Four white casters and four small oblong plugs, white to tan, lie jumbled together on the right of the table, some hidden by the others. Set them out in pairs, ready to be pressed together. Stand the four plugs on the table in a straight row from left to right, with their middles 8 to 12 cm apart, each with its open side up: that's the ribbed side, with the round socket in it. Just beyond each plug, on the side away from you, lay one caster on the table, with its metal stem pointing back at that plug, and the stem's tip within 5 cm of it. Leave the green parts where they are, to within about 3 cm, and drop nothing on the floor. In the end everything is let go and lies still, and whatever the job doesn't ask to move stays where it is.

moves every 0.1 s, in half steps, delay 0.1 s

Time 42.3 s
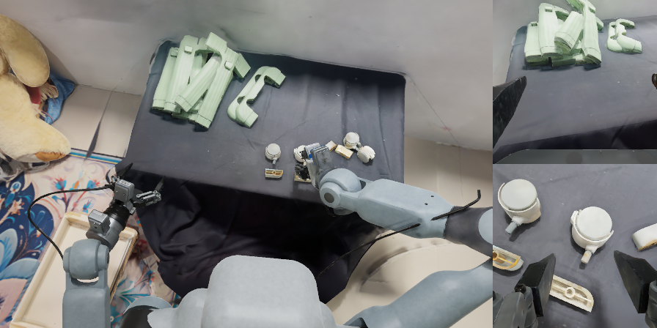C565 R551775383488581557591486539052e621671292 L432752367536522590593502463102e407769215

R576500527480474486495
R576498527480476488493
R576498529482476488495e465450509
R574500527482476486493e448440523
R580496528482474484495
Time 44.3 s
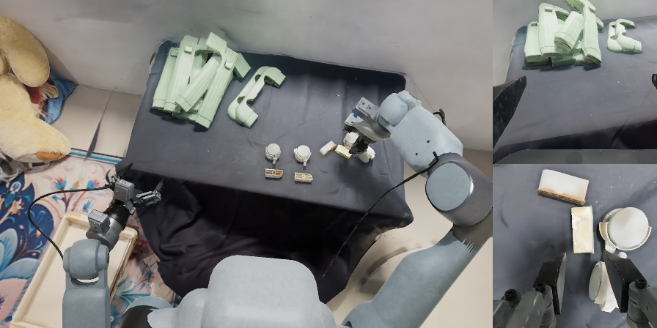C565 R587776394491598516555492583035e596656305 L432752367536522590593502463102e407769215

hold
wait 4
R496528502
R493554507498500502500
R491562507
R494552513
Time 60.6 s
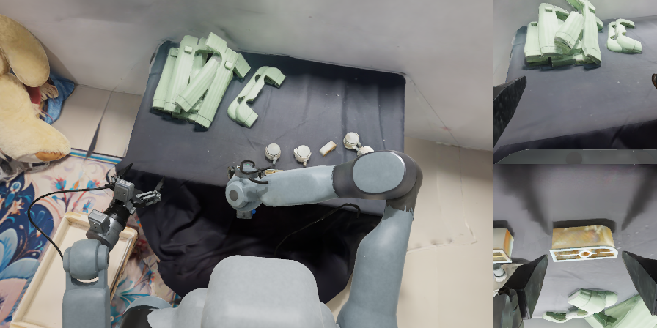C565 R501786381502580560400499504068e571671325 L432752367536522590593502463102e407769215

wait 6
R501476494
R500450488
R509434491499506506500e548488484
R518432498498512512500e564500482
R531462502494522519500
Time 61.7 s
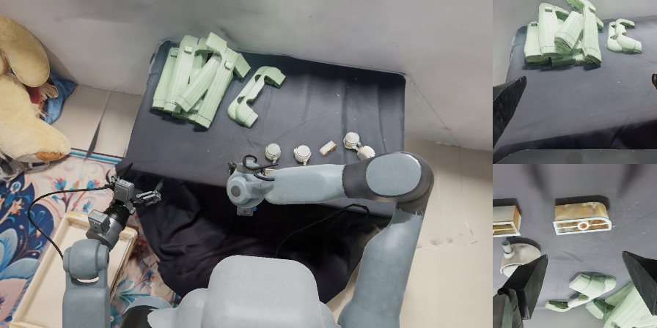C565 R503775381501581559401495509068e578669322 L432752367536522590593502463102e407769215

R533490502493526523500
R539506503491528525500
R538506501491528525500
R539504503491528525500
R537506503491526527500e566538479
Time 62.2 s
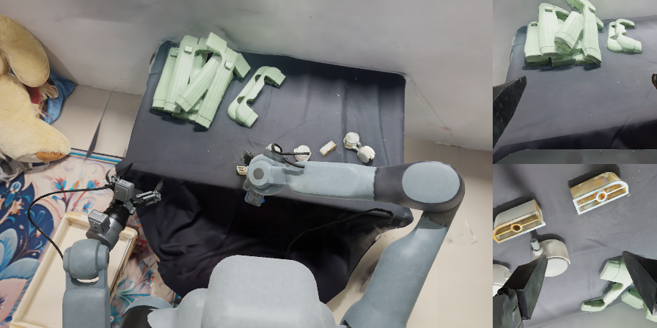C565 R512773382497584554409475533068e594675317 L432752367536522590593502463102e407769215

R539506503491526527500
R538508501491528525500
R537506503491528525500
R537506503491528525500
R539504507493528525500
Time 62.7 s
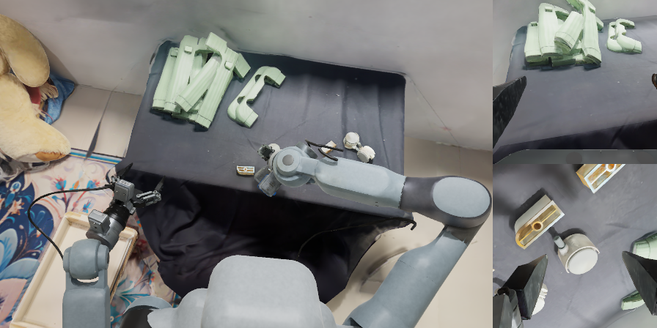C565 R522774384489586550428459556068e609683311 L432752367536522590593502463102e407769215

R539504507493528525500
R539504505491528525500
R539504507491528527500
R539504509493528527500
R541506507491530525500
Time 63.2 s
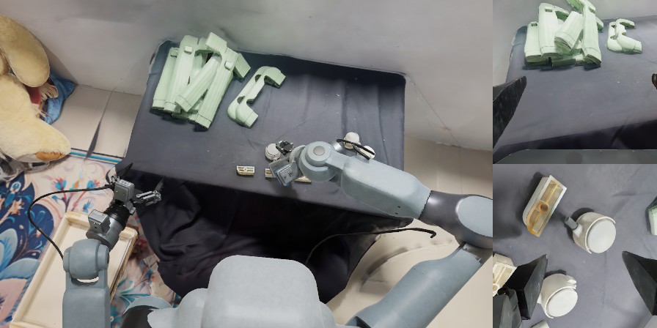C565 R531775386481586548455449573068e620691302 L432752367536522590593502463102e407769215

R539506505491528525500
R539504509493528525500
R541504509491528525500e528516464
R541504507491528525500e526512464
R545504508493528523500
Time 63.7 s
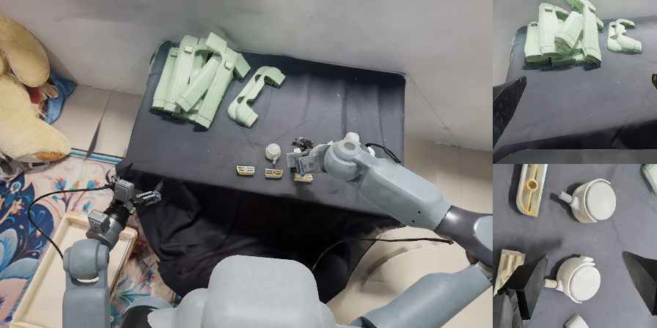C565 R541775388473584547487448585068e628698293 L432752367536522590593502463102e407769215

R543506507491530525500
R539506507491530525500
R541506509491528525500
R541506507491528525500
R543504509493528525500e516502466
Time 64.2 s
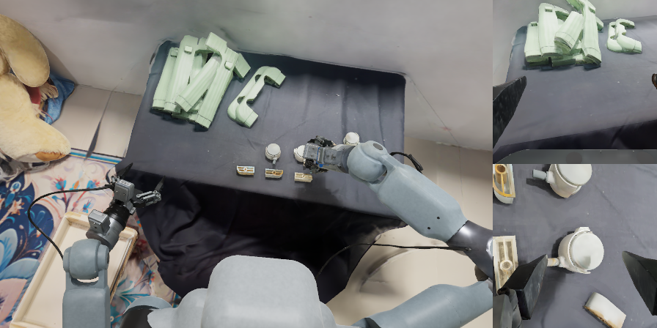C565 R551776390466580549521456587068e633702284 L432752367536522590593502463102e407769215

R541504507493528525500e514496468
R543506509491528523500
R543506509491528523500
R543506507491528525500
R543506507491528525500
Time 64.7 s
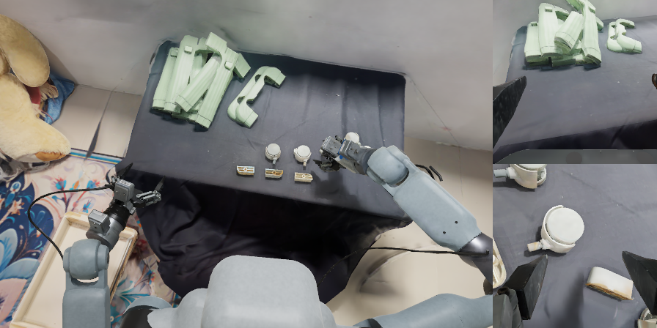C565 R560776392460575553551470581068e637704277 L432752367536522590593502463102e407769215

R541506509493528525500e509494475
R525504505496516515500e504484487
R526506501495514511505
R523502503494516515505
R529506504494518515500
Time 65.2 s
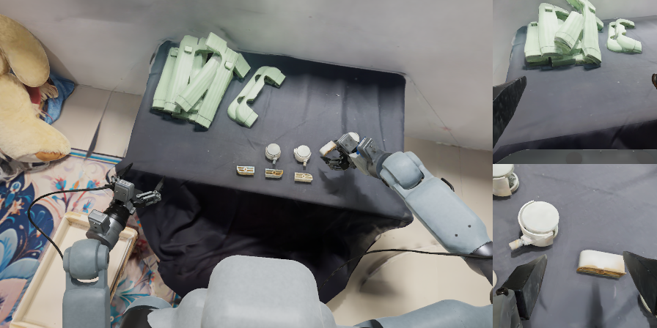C565 R568777393458571556568484571072e638703272 L432752367536522590593502463102e407769215

R516504502497510508500
R512502500499508506500
R510502501497510508500e501488496
R514502500497510510500e501486496
R516504502497510508500
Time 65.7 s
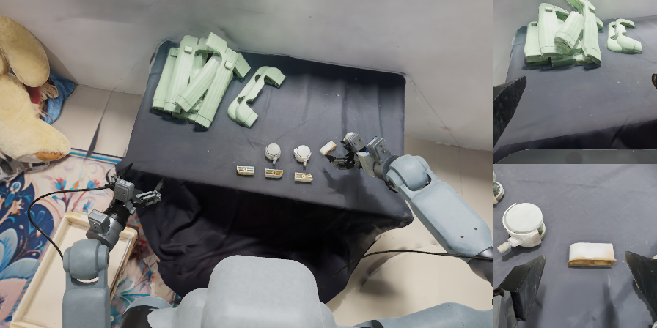C565 R571777394457569559575492565072e639703270 L432752367536522590593502463102e407769215

R518504502497510508500
R510504501497506506500
R506504499
hold
hold
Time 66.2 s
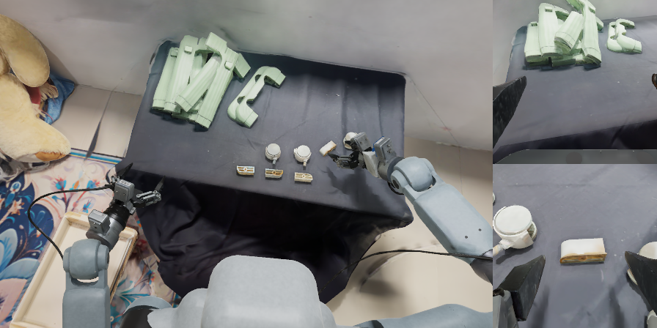C565 R574777395457568560579495561072e639703270 L432752367536522590593502463102e407769215

hold
R502522498486498498500
R506542497473494495500
R500544514483496496496
R495544527494500497500
R487544522e483494542
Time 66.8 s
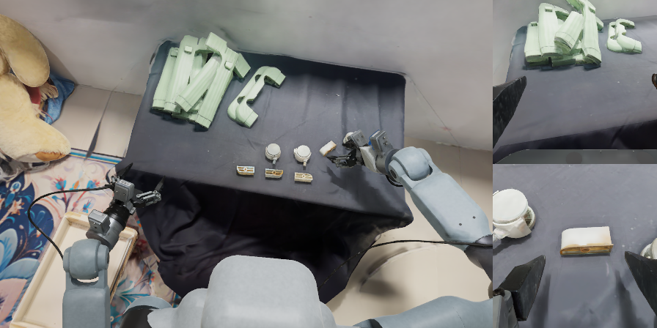C565 R573785396457575550577502564070e637702277 L432752367536522590593502463102e407769215

R486536520e485490538
R496520515
R499510508
R501502504502500500476
R500502502500500500476
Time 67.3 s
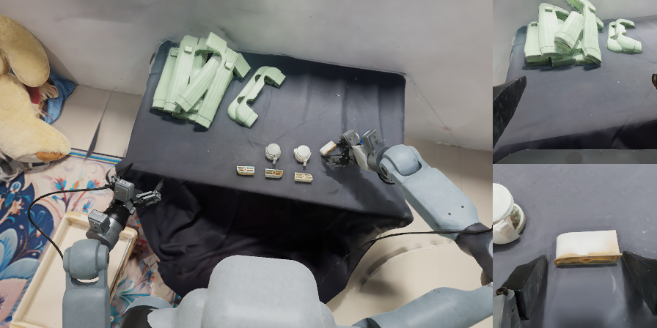C565 R570790399457576550577502564063e634702283 L432752367536522590593502463102e407769215

R502504500500500498483
R502504498500500498490
R502504498500500498490
R502504498500500500490
R502488498
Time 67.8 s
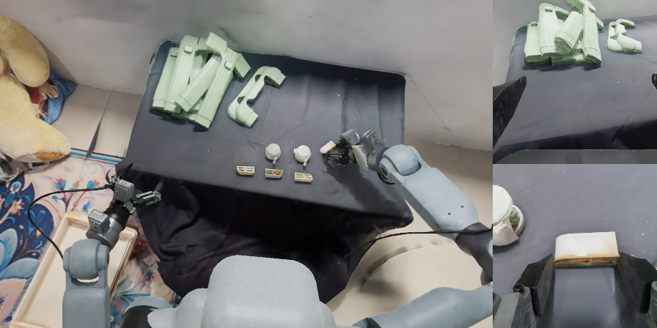C565 R571790400457576550577501564055e634701282 L432752367536522590593502463102e407769215

R502472498
R498446500
R494424503e501460492
R493444505e499466496
R497478504
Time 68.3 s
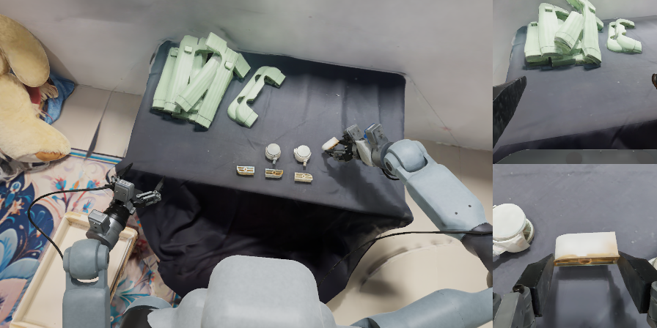C565 R571779400458576550577501563055e635698281 L432752367536522590593502463102e407769215

R496500499
R496496501
R496496501
R496496501
R496496501
R498496500
R498496502
hold
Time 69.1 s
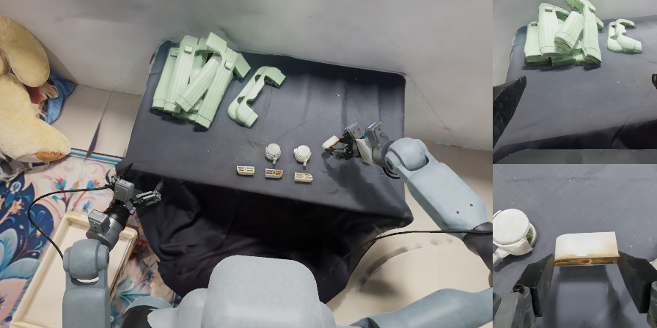C565 R571780399458576550577501564055e634696281 L432752367536522590593502463102e407769215

hold
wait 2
R499500494502488488490
R500498488507478477490
R498498484507472473490
R498500482507472473490
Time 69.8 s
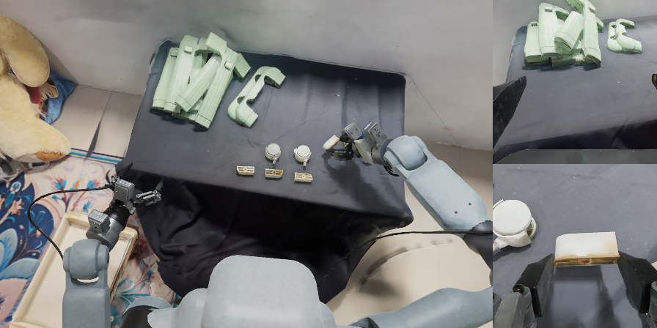C565 R571779397462579547567489573055e634693282 L432752367536522590593502463102e407769215

R498500484509472475490e489462507
R496500482509472475490e489458507
R499502480506472471490
R498500482507472473490
R498500482507470473490
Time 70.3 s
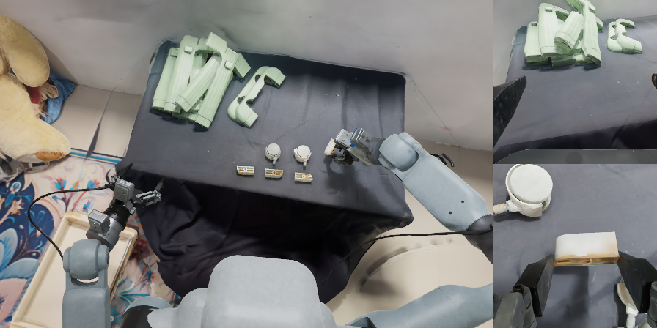C565 R571778394470584545542469585055e632685283 L432752367536522590593502463102e407769215

R500502482507472473490
R498500482509472473490
R495500480509472475490
R495502480507470475490
R497502480507470473490e487468506
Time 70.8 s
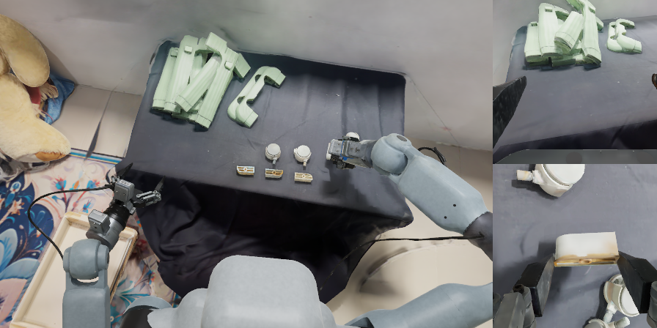C565 R571778390479587545510456589055e630680283 L432752367536522590593502463102e407769215

R498500482507472473490e486466504
R498500482509472473490
R500502482507472473490
R497502480507472473490
R498500482509472473490
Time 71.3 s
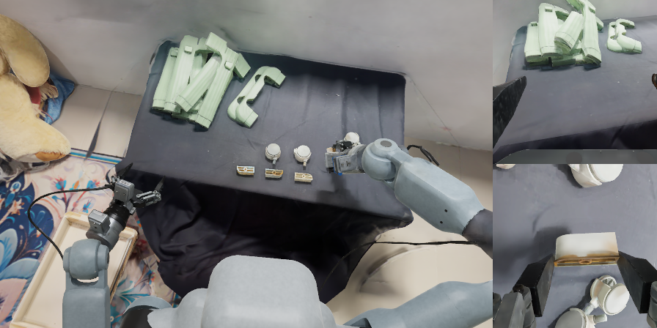C565 R571777387489587548476451584055e627673284 L432752367536522590593502463102e407769215

R497502480507472473490
R497502480507472473490
R497500480507472473490
R497502480507470473490
R497502480507470473490
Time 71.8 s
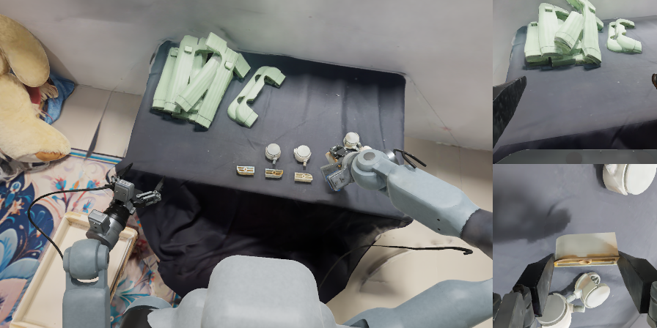C565 R571777383497585552445455570055e623667284 L432752367536522590593502463102e407769215

R497502480507472475490
R497500480509472475490
R497500480509472473490
R497502480507472473490
R497502480507472473490
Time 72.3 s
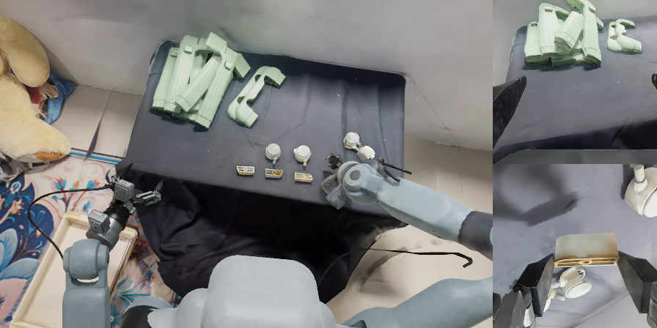C565 R571776380504581559420467550055e619661285 L432752367536522590593502463102e407769215

R499502480507472473490
R497502480507472475490
R498500482509472475490
R499502480509472473490
R497504480507472473490
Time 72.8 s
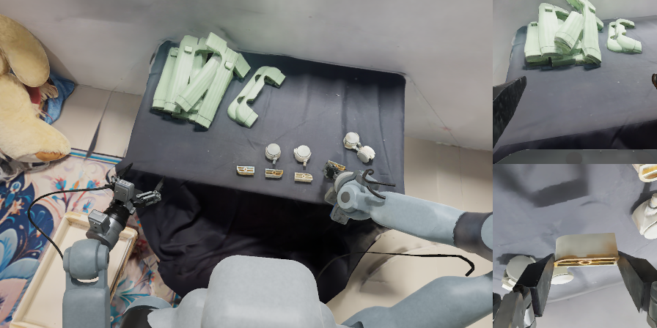C565 R571775376507574567404486525055e614655286 L432752367536522590593502463102e407769215

R497514480507472473490
R500524482507472475490e477494525
R500538482502484486490e491512527
R502540488
R501532494
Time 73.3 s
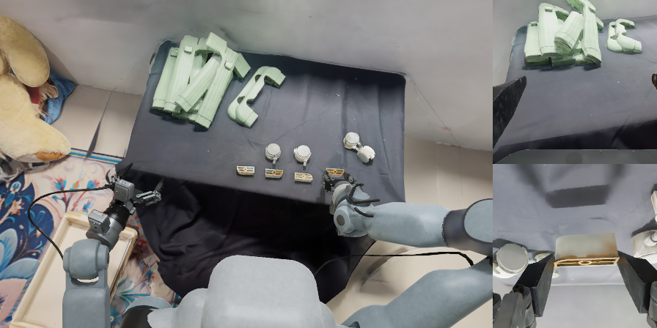C565 R570781373506570571400501508055e609653291 L432752367536522590593502463102e407769215

R502522500
R502520500
R502518500
R502518500e515522506
R502516500e517526504
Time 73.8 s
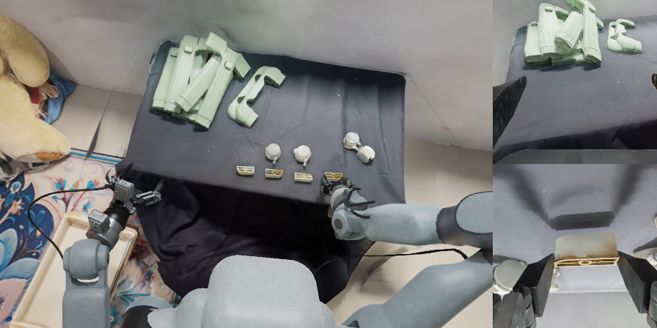C565 R571785373506570571400502507055e609657294 L432752367536522590593502463102e407769215

R500516500
R500508500500500500514
R500502502500500500513
R500500502500500500511
hold
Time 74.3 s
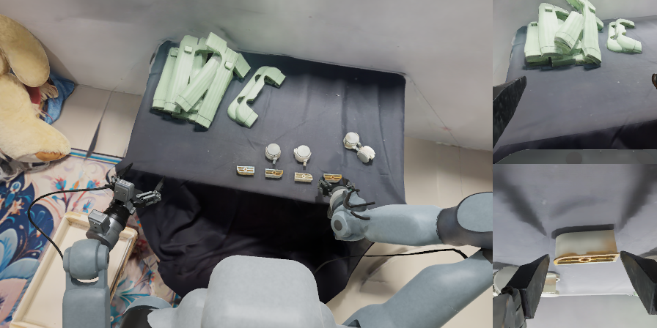C565 R570787373506570571400501508067e611659294 L432752367536522590593502463102e407769215

hold
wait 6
R499478492
R498454484
R501434492499506504500
R506432503493512509500
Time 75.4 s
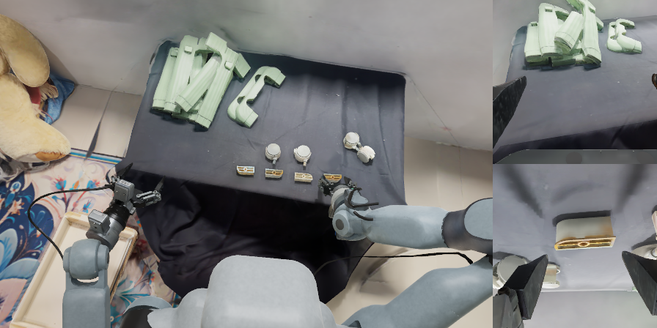C565 R571780371507572569400501509068e613656290 L432752367536522590593502463102e407769215

R510452519492518515500
R514476528491524521500
R518494528489528522500
R516494530489528522500
R518496528489528522500e518524500
